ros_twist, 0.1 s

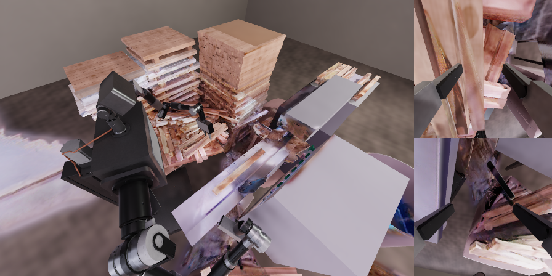R 310 -432 54, -6 1 -100, 64 -77 -5, 82. L 446 254 -54, 14 -24 -96, 35 -89 28, 56. Camera 184 -451 930, 20 56 -80, 94 -34 0

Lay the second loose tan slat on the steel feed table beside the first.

right_twist: {linear: {x: 0.000, y: 0.000, z: 0.000}, angular: {x: 0.00, y: 0.00, z: 0.00}}
right_gripper: {position: 0.082}
left_twist: {linear: {x: 0.007, y: 0.000, z: -0.059}, angular: {x: 0.00, y: 0.00, z: 0.00}}
left_gripper: {position: 0.056}
